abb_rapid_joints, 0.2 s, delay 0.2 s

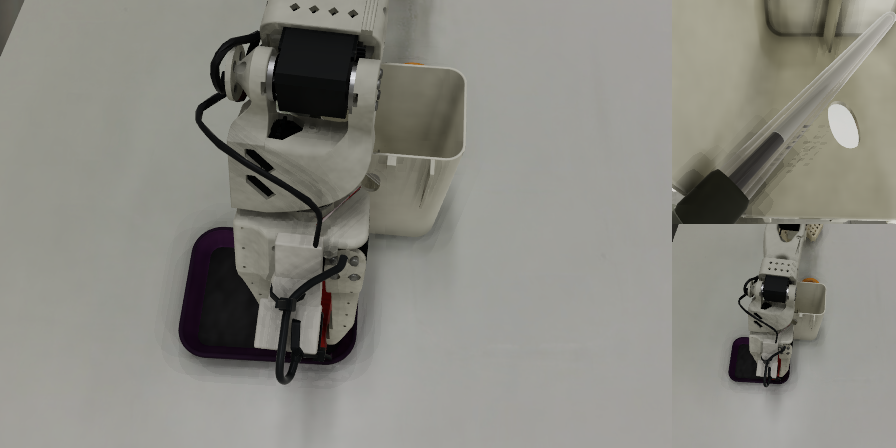R joints 11 55 -56 64 96, 336 -59 35, 43 -8 -90, 14 99 -2, 20. Camera 434 -44 384, -42 0 -91, 3 100 -2
MoveAbsJ [10.9,55.5,-55.6,64.3,95.8], vmax, fine, tool0;
g_MoveTo 19.7;

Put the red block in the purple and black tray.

MoveAbsJ [11.0,54.4,-56.5,64.9,96.0], vmax, fine, tool0;
g_MoveTo 34.7;
